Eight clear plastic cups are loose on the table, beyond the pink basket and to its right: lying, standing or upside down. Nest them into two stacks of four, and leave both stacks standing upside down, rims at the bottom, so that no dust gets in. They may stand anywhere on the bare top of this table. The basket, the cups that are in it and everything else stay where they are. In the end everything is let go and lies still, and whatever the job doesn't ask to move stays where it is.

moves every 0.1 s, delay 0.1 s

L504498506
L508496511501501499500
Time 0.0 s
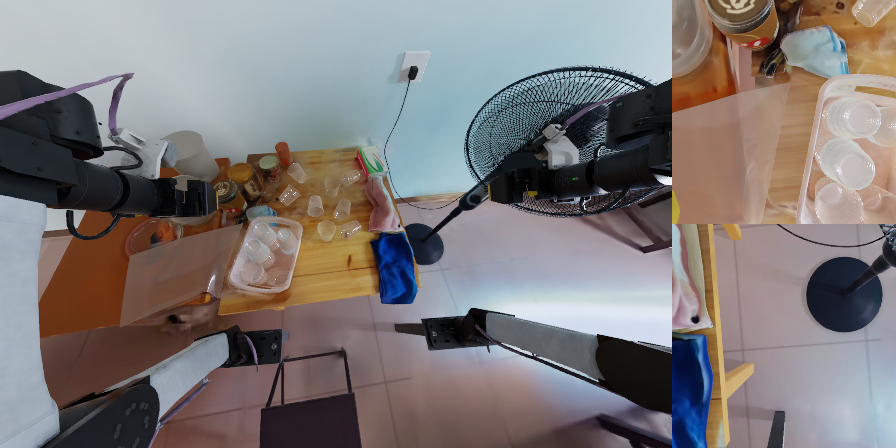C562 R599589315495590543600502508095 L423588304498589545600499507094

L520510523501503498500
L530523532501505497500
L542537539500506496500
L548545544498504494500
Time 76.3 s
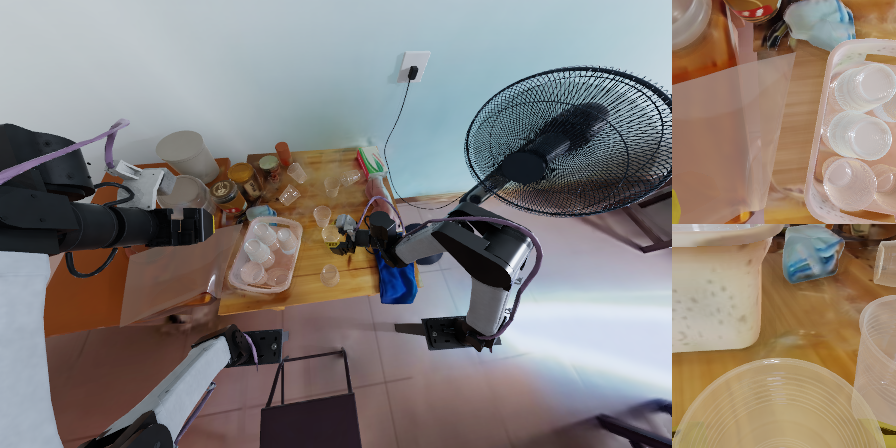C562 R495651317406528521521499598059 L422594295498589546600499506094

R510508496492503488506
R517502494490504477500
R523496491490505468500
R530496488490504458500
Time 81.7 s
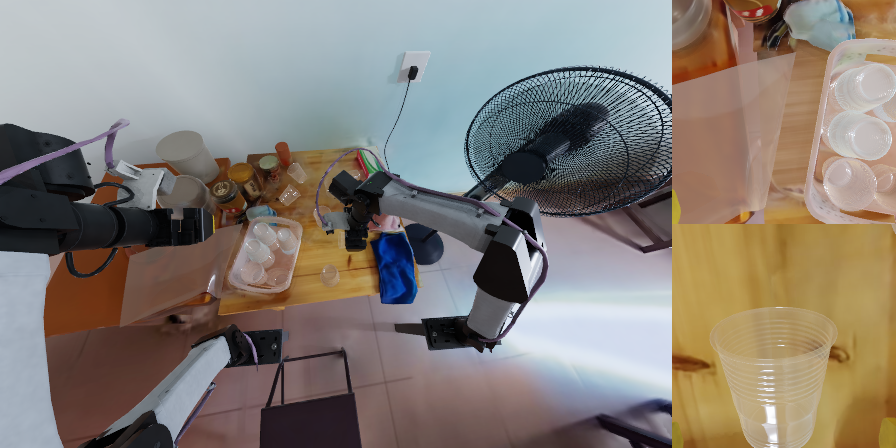C562 R516644314483599503497496600078 L422594295498589546600499506094

R496459512519493547495
R496461511520493541500
R489480508514493530500
R486498504508493520500
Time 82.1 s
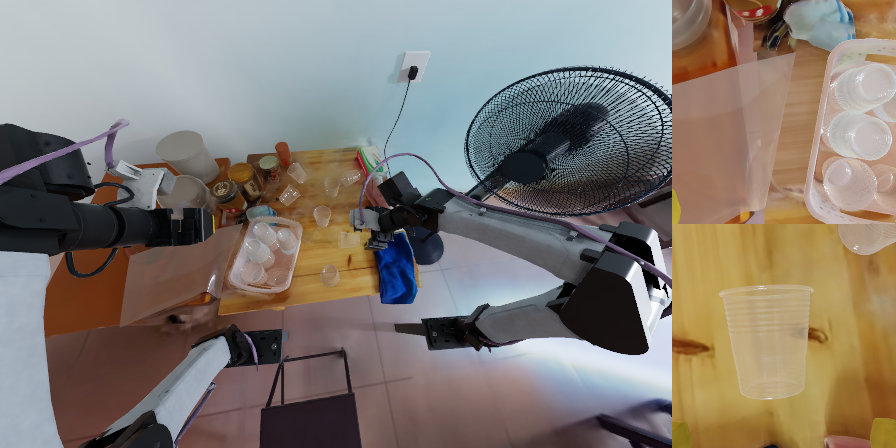C562 R523640314449585513500485599073 L422594295498589546600499506094

R484504502503494512500
R488505500501496507500
R490499501501498505500
R492496502501498505500
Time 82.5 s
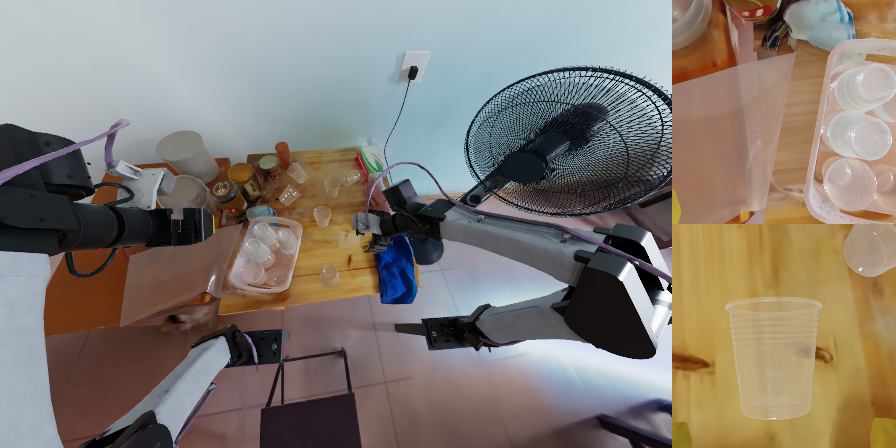C562 R522643313442580512497483599073 L422594295498589546600499506094

R492494503501499505500
R493494503501499505500
R493494502501499505500
R493494502501499505500
R493494502501499504500
R493495502501499504500
R494495502501499504500
R494494502501499504500
R494495502501499504500
R494494503501499504500
R494495502501499504500
R494495502501499504500
R494495502501499504500
R494494502501499504500
R494494502501499504500
R494495502501499504500
R494495502501499504500
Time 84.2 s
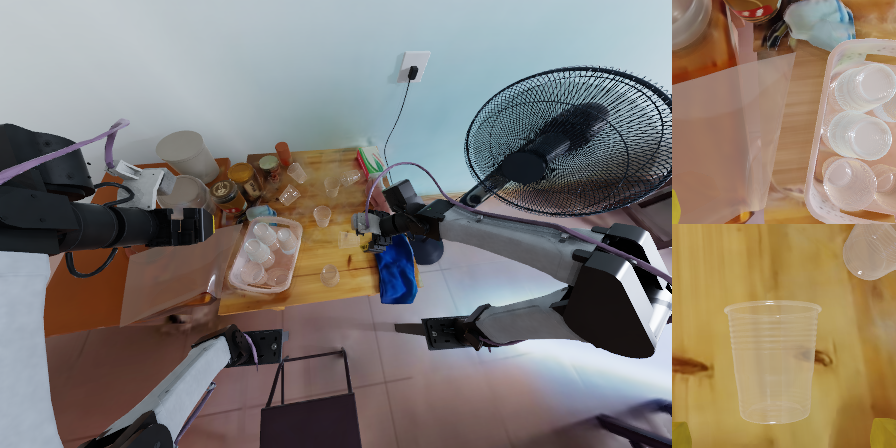C562 R521643313441580512497483599073 L422594295498589546600499506094

R495495502501499504500
R495496502501499503500
R496496502501499503500
R496496501501499503500
R496496502501499503500
R495496501501499503500
R491501501501499504500
R486505501501499505500
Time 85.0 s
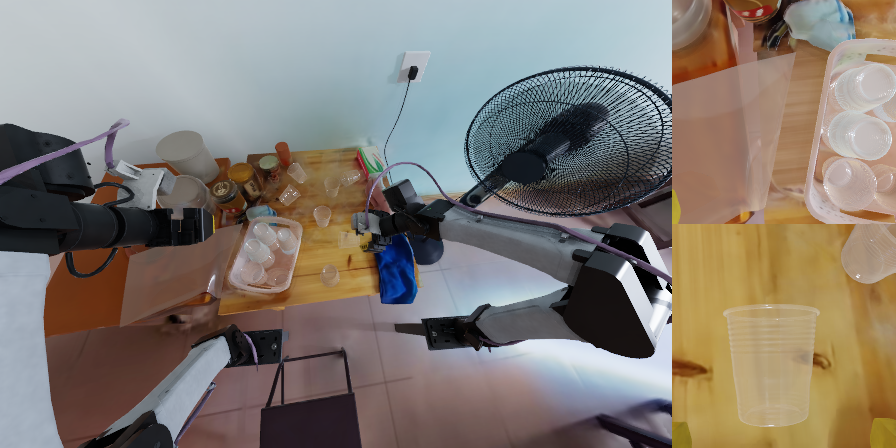C562 R521642313440579512497483598073 L422594295498589546600499506094

R481518502501499506500
R477527502500498506500
R479527504501499505500
R481521506502500505500
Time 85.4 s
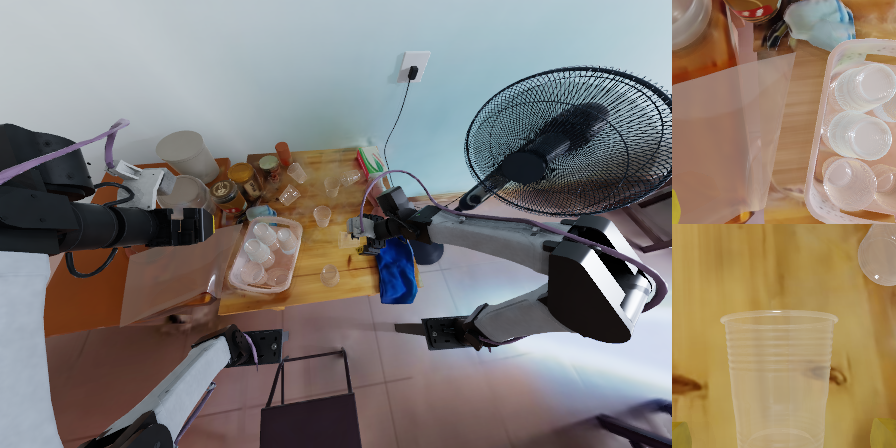C562 R518651313440579511496484599073 L422594295498589546600499506094

R484510507504501506500
R486505508504501505500
R488502506503501504500
R490501505502501503500
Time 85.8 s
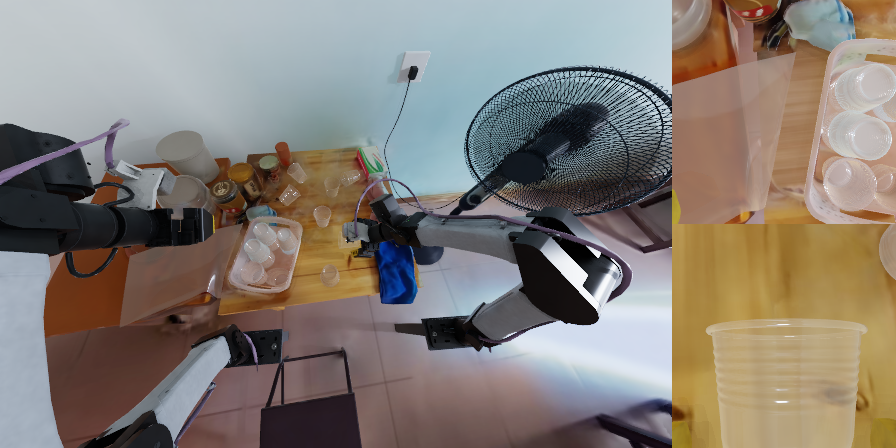C562 R515657314438578511496483598073 L422594295498589546600499506094

R492499504502501503495
R494497504502501503495
R495497504502501502491
R496498503501501502491
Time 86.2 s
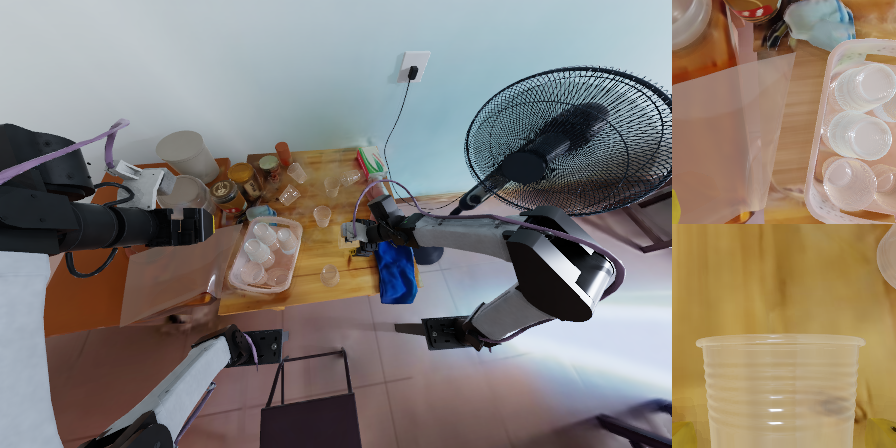C562 R514657314437577512496482598067 L422594295498589546600499506094

R496498502501501502491
R496498502501501502491
R496498502501501502491
R497499502501501501491
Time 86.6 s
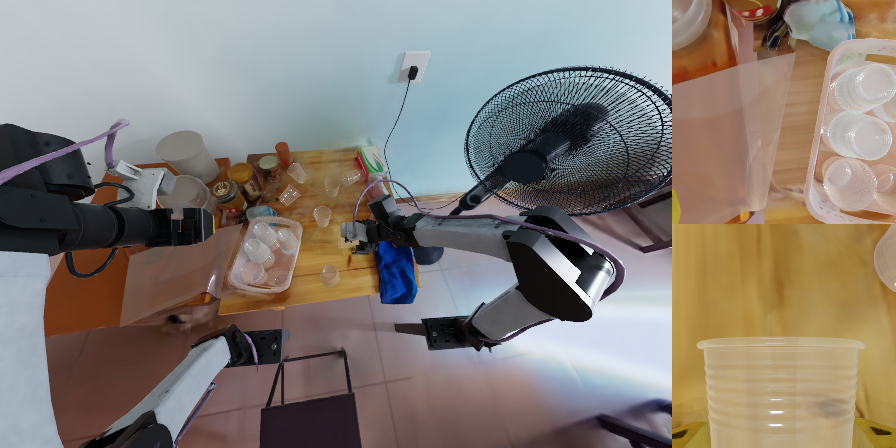C562 R514657314437577512496482598054 L422594295498589546600499506094

R497499502501501501491
R497499502501501501495
R497499502501501501495
R503488501500502499495
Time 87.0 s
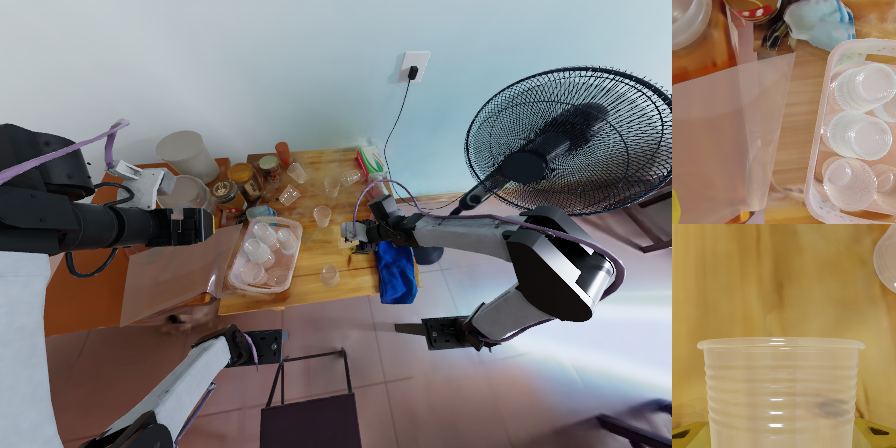C562 R514657314437577512496481598053 L422594295498589546600499506094

R509478501499503496506
R514462497502502488500
R517447496505500482500
R511441494510494472500
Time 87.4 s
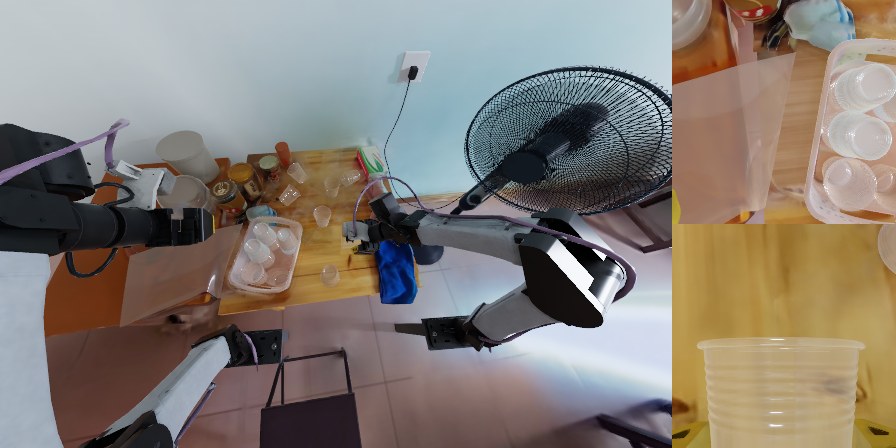C562 R516653313443581512497483599053 L422594295498589546600499506094

R508445488512489463500
R508456483513486455500
R515464480514484451500
R519475481516483449500
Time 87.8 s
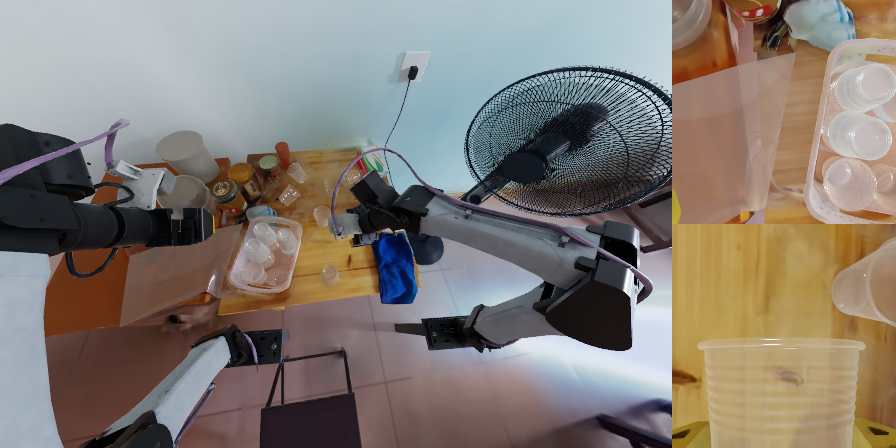C562 R510632312464591521478470593053 L422594295498589546600499506094

R522478482518481449500
R518478482520479451500
R513475484522477454500
R509476484524475456500
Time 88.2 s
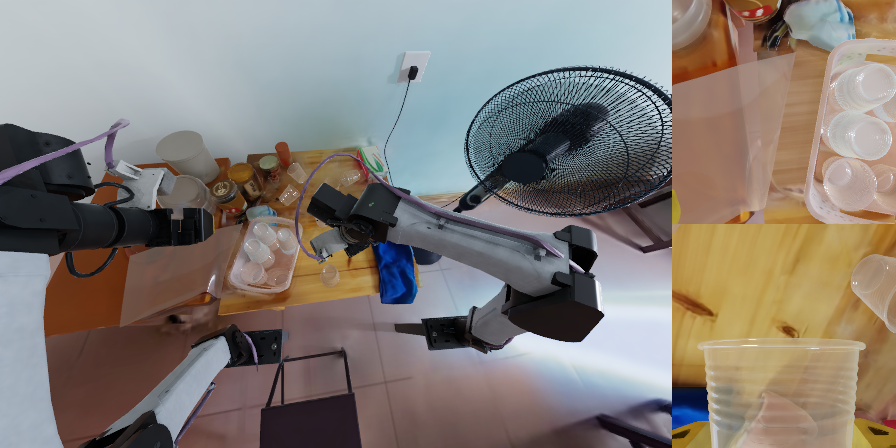C562 R508625304498594534446470579053 L422594295498589546600499506094

R506477484526473457500
R502478483527472459500
R498478483529471461500
R494480483528472465500
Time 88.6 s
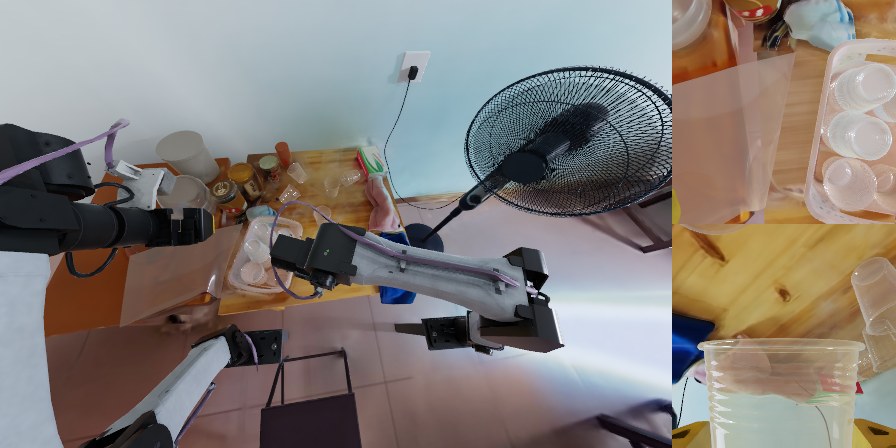C562 R504622295517580557417480552053 L422594295498589546600499506094

R492482482528473468500
R490488484524477474500
R489494485522480478500
R494502494515487485500
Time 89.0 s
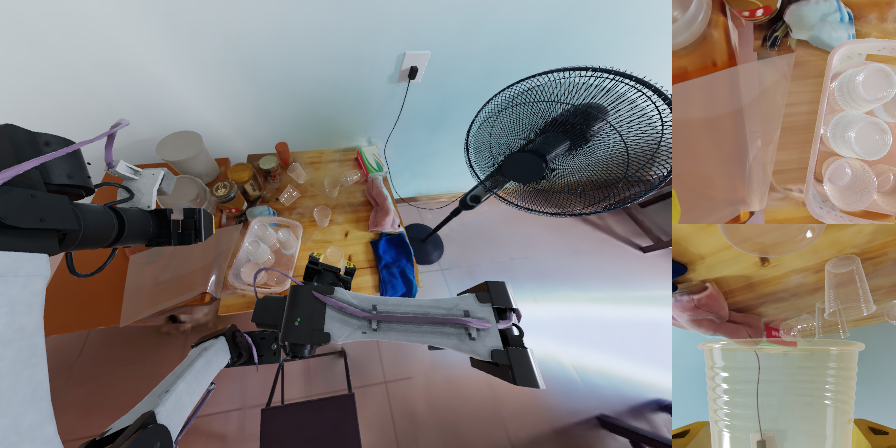C562 R499621286516560578403494525053 L422594295498589546600499506094

R499508501510493490500
R500507506506497495500
R499506507504499498500
R499502506504499498500
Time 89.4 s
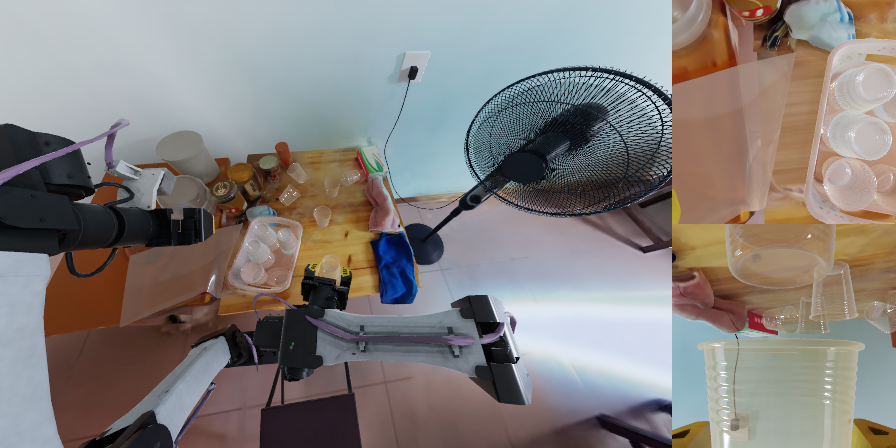C562 R497624283514554583401499517053 L422594295498589546600499506094

R501500506504499497500
R503498506504499496500
R504497506504499496500
R504497506504499495500
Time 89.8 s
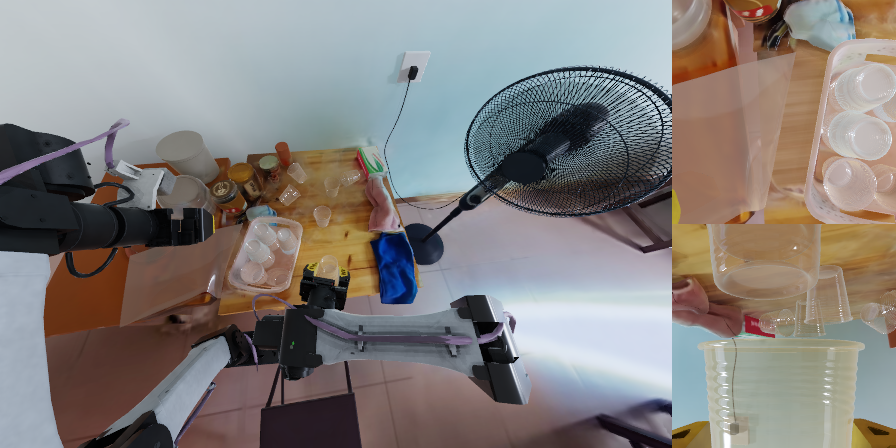C562 R496626283512554583401497517053 L422594295498589546600499506094

R504496506504499495500
R504495506504499495500
R504495506504499495500
R504495506504499496500
R504496505503500496500
